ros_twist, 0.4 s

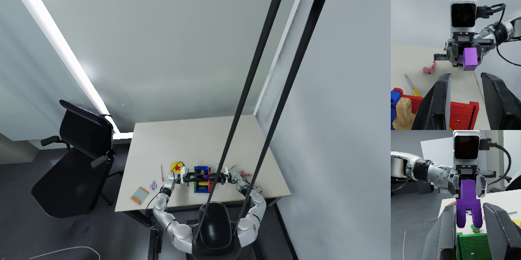R 310 -28 180, 7 97 22, 99 -5 -12, 19. L 317 32 188, -4 -100 5, -99 5 13, 24. Camera -77 75 1094, 65 -4 -76, -9 -100 -2

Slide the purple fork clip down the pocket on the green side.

right_twist: {linear: {x: 0.000, y: 0.000, z: 0.000}, angular: {x: 0.00, y: 0.00, z: 0.00}}
right_gripper: {position: 0.004}
left_twist: {linear: {x: -0.003, y: -0.027, z: -0.001}, angular: {x: 0.01, y: 0.00, z: 0.00}}
left_gripper: {position: 0.023}
